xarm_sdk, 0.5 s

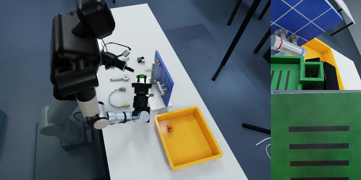R 317 -25 237, 30 86 42, -94 33 -1, 26. L 267 25 258, 79 -57 -22, -22 -60 77, 40. Camera 92 -727 1114, 15 57 -81, 97 -26 0
right.set_servo_cartesian([317.2, -24.7, 237.0, -0.8, 64.9, 69.9])
right.set_gripper_position(400)
left.set_servo_cartesian([266.8, 24.8, 258.4, 105.8, -36.9, 44.5])
left.set_gripper_position(614)

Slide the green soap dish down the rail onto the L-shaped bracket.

right.set_gripper_position(0)
left.set_servo_cartesian([308.2, 2.6, 250.6, 106.0, -37.5, 44.8])
left.set_gripper_position(625)
